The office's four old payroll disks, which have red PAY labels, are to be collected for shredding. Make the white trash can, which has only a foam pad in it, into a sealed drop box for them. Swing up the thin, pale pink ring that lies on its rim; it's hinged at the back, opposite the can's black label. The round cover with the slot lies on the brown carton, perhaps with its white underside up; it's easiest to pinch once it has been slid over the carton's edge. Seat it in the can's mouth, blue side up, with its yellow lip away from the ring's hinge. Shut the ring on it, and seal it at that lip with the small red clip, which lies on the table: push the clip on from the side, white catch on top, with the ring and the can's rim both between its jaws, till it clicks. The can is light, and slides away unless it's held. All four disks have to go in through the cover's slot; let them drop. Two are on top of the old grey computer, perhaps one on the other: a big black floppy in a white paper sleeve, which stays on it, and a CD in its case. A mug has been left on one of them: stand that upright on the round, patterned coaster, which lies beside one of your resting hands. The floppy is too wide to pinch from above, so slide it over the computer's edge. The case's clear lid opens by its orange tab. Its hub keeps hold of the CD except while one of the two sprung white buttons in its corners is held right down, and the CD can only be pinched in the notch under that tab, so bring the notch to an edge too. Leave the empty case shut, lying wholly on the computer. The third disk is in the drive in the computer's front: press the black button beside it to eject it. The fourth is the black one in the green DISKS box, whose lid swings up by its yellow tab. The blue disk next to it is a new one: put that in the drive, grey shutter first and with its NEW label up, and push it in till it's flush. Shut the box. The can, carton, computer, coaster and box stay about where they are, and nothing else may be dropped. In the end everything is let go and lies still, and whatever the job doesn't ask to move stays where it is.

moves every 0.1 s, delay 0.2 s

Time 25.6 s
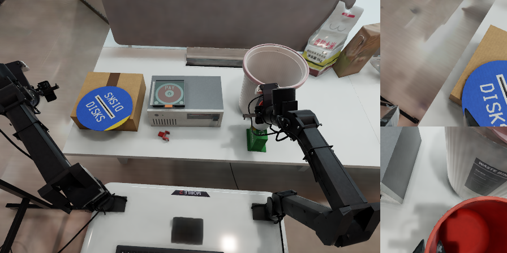C557 R568666377489569572599504512007 L375640371466568565589502545056

R578515503498519493493
R574512504499518495493
R572494514507516495493
R572483522513515493493
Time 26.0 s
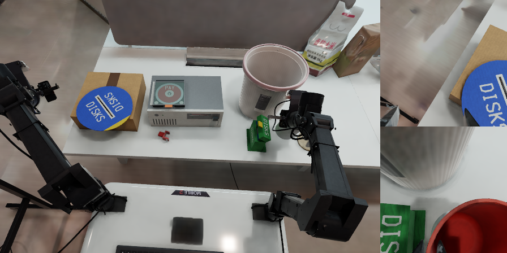C557 R597677375508576565599502485008 L375640371466568565589502545056

R572482522512515491493
R555491519511511491493
R540501516511507491493
R524505514510503492493
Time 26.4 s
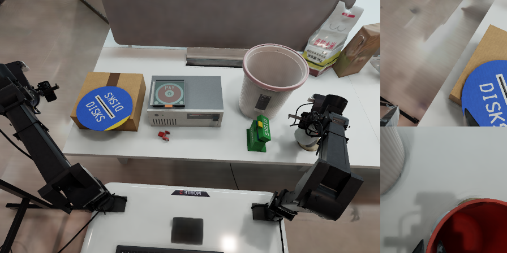C557 R620683376521576561594502465008 L375640371466568565589502545056

R517504513509501492493
R515490513510501491493
R514485510508501493493
R512485507506501494493
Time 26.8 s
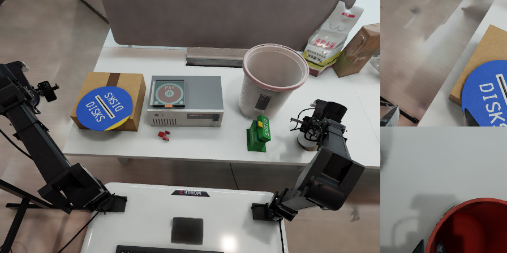C557 R625691378524574563593501463008 L375640371466568565589502545056

R511484507506501494493
R511484507506501494493
R511485507505501494493
R510485507505501495493
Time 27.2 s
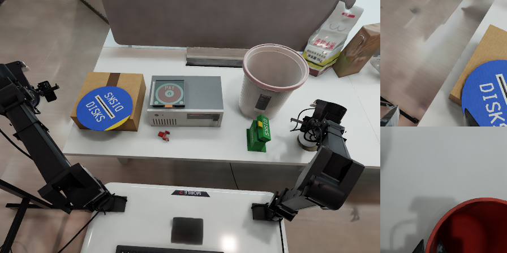C557 R625691378525573563593501463007 L375640371466568565589502545056

R508487506505501495493
R506488505504501496493
R504491504502500497493
R501495502
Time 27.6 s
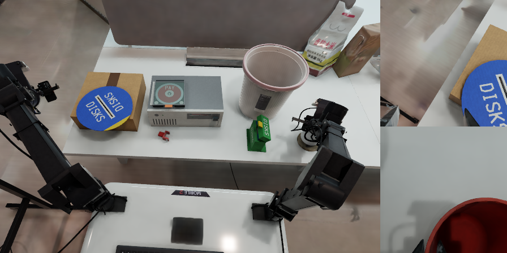C557 R627689379527571565592499462007 L375640371466568565589502545056

R500498501
hold
hold
R497505498495500499493
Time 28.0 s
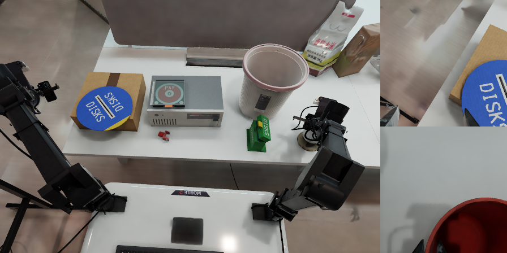C557 R628688380529569566592498462007 L375640371466568565589502545056

R495510496490500498493
R497513496491500499493
R499514496494500500493
R500512498
R500512498
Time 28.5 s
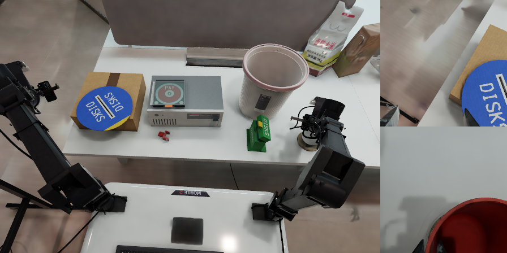C557 R627690379530573561593494463007 L375640371466568565589502545056

R500510498
R500506499
R500505499
R500505498
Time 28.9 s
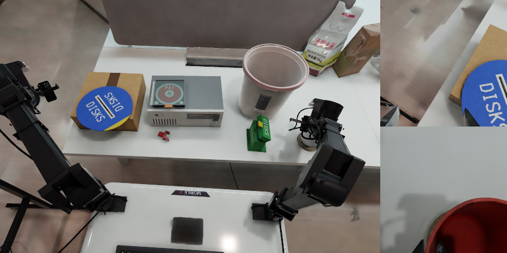C557 R627692379530574560593493463007 L375640371466568565589502545056

R500505498
R500505498
R500505498
R500505498
R500504498
R499504498
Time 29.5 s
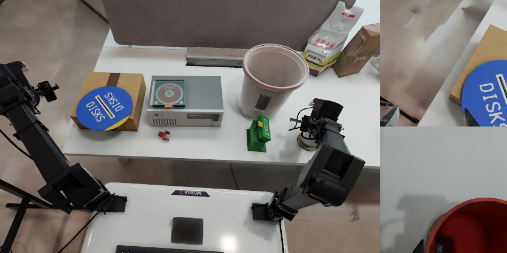C557 R627692379530574561592493463007 L375640371466568565589502545056

R499504497
R499504498
R499504498
R499503498
R499503498
R499503498
R499503498
R499503498
R499503498499500501523
R499503498499500501523
R498503498499500501517
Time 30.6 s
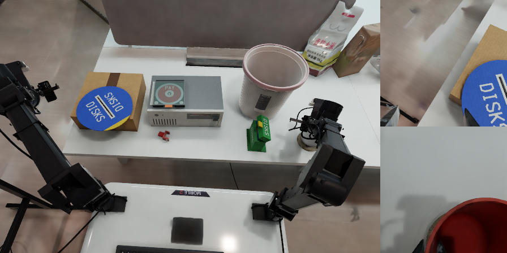C557 R627692379531573561592492463010 L375640371466568565589502545056

hold
hold
hold
hold
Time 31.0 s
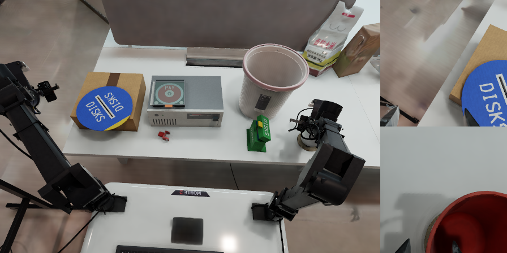C557 R627693379531574559592492462029 L375640371466568565589502545056

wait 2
R498489497
R496478493
R494470494501498500500
R494466498502495498500
R494473501502483494500
R493479504503472490500
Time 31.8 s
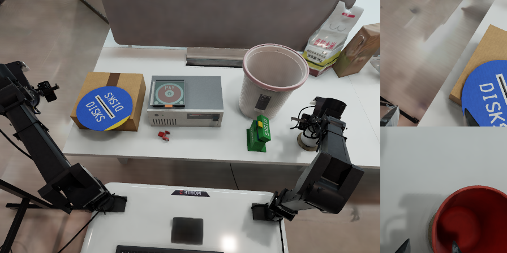C557 R625686376529575560593492464029 L375640371466568565589502545056

R492481507505467486500
R490479511508465484500
R490478512510465483500
R491477512512465482500
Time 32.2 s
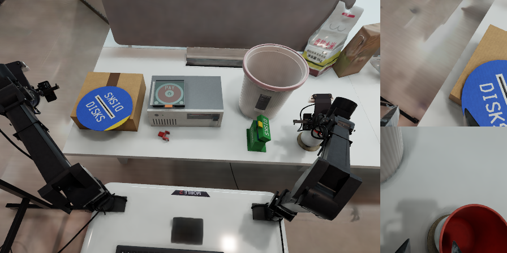C557 R621679378516570569598484494029 L375640371466568565589502545056

R491477512514466480500
R490477513515467480500
R490478512516469479500
R490478511518470479500
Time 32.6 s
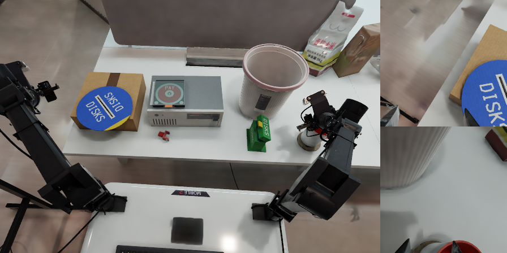C557 R616672381497559581588463530029 L375640371466568565589502545056

R490478511520471478500
R490478511521472478500
R490477510523473478500
R490477509524474478500
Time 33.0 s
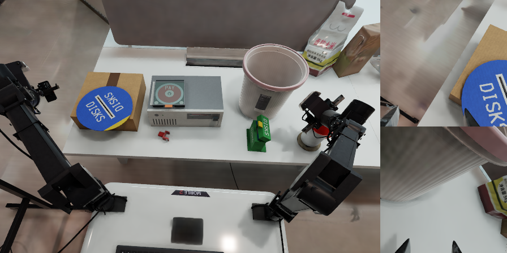C557 R610665384479545587561437548029 L375640371466568565589502545056

R490477509525476478500
R490477509527478478500
R490477508528480478500
R490478507529481479500
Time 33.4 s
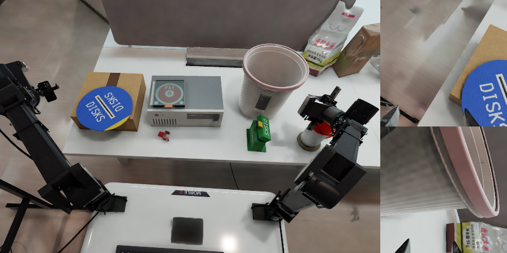C557 R605658387461529588528413541029 L375640371466568565589502545056

R491483506525485482500
R492486505521488485500
R496490502513493491500
R498494501506497496500
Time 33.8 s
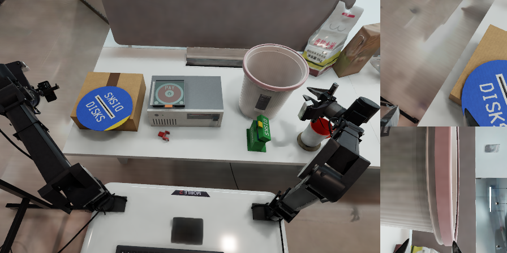C557 R602652388448512585500401514029 L375640371466568565589502545056

R499497500
hold
hold
R497497506
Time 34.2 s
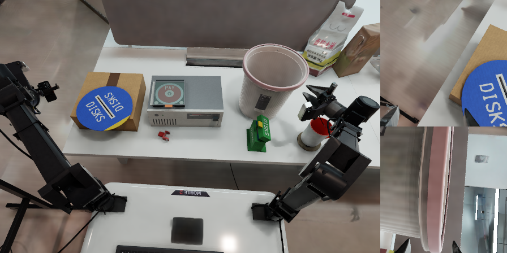C557 R600651388445509583494400507029 L375640371466568565589502545056

R494496512
R494496514
R496496513
R498497511
R498498510
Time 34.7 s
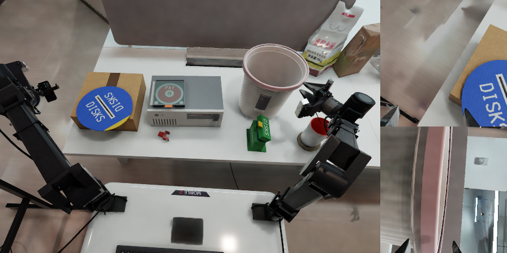C557 R598650392444509582494400507029 L375640371466568565589502545056

R499498506
R500498504
R501498502
R501498502
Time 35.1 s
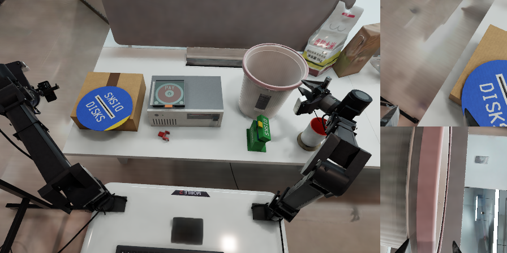C557 R597650394445509583494400507029 L375640371466568565589502545056

R501492502
R500485502
R500482502
R500481501
R501482505497502506500
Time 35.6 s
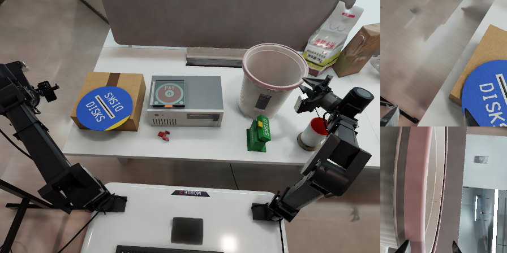C557 R597647395445509583494400506029 L375640371466568565589502545056

R501481510495502511500
R502480514493503515500
R503480515493503516500
R507473518493503518500
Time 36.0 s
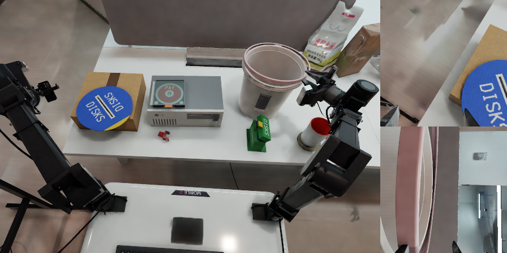C557 R598640397445507583503401510029 L375640371466568565589502545056

R511466522493503519500
R515461528492504524500
R518461533491504527500
R520466538489503531500
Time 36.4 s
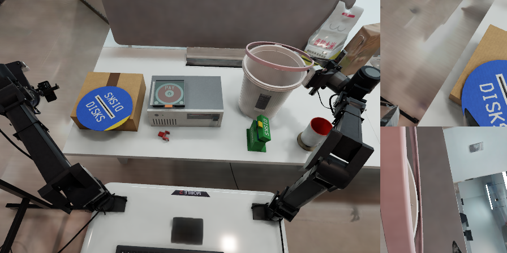C557 R599631404445503584522404518029 L375640371466568565589502545056

R521470539488503534500
R520477539487502535500
R519480538487501536500
R518486536487501536500
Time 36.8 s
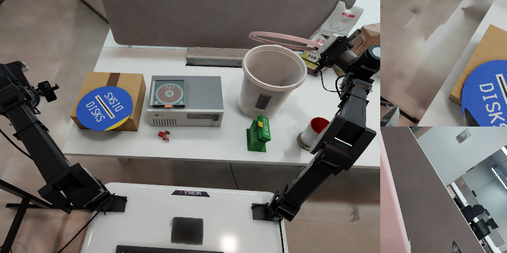C557 R608616420448493585559425530029 L375640371466568565589502545056

R517490534487500536500
R516493531487499536500
R515495529487498536500
R513496522489499529500
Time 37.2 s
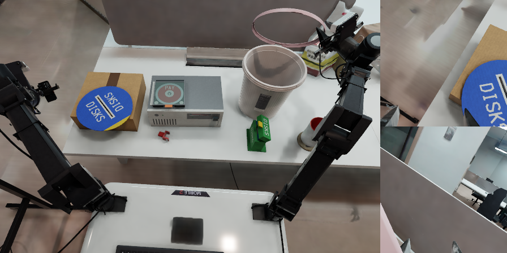C557 R615612434452485586584463541029 L375640371466568565589502545056

R511496516492500522500
R508495508496501512500
R507496504499502506500
R506496501500503502500
